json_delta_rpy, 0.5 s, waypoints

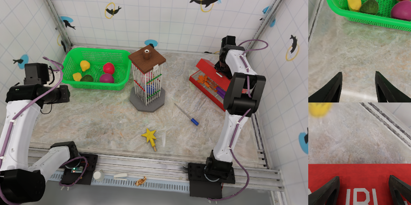R 505 -406 114, 33 -39 -86, -72 -69 3, 62. L 231 356 199, 55 12 -83, 21 -98 0, 40. Camera -156 -47 829, 52 2 -85, 8 -100 2

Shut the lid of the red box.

{"right": {"position": {"x": -41.2, "y": 48.4, "z": 10.8}, "rotation": {"roll": -1.2, "pitch": -5.1, "yaw": -1.5}}, "left": {"position": {"x": 0.1, "y": -0.1, "z": 0.2}}}
